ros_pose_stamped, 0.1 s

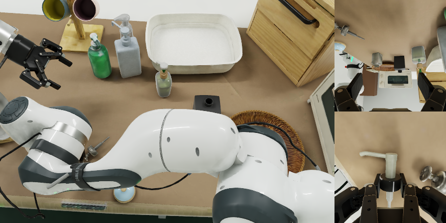R 261 250 20, -6 -16 -98, 94 -33 0, 35. L 505 300 181, -13 -78 -61, 99 -16 -1, 87. Camera -3 1 851, 52 -1 -86, 4 -100 4
right_pose: {position: {x: 0.2610, y: 0.2500, z: 0.0199}, orientation: {x: 0.812, y: 0.577, z: -0.070, w: 0.051}}
right_gripper: {position: 0.0346}
left_pose: {position: {x: 0.5051, y: 0.2996, z: 0.1811}, orientation: {x: 0.683, y: 0.581, z: -0.339, w: 0.284}}
left_gripper: {position: 0.0871}

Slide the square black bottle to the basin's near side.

right_pose: {position: {x: 0.2621, y: 0.2520, z: 0.0678}, orientation: {x: 0.810, y: 0.581, z: -0.070, w: 0.043}}
right_gripper: {position: 0.0003}
left_pose: {position: {x: 0.5052, y: 0.2994, z: 0.1812}, orientation: {x: 0.683, y: 0.581, z: -0.340, w: 0.285}}
left_gripper: {position: 0.0872}
